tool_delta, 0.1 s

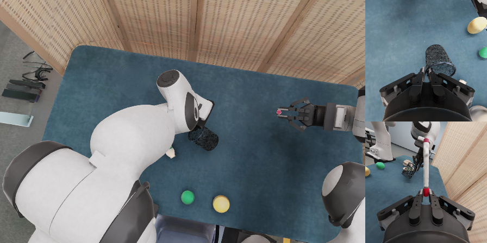R 377 849 266, -91 36 21, 9 -33 94, 16. L 71 912 239, 34 93 -17, -45 0 -89, 9. Camera 1021, 0 96 26, 100 0 0

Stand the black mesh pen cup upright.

R500500500500500500485 L516503489500472500491
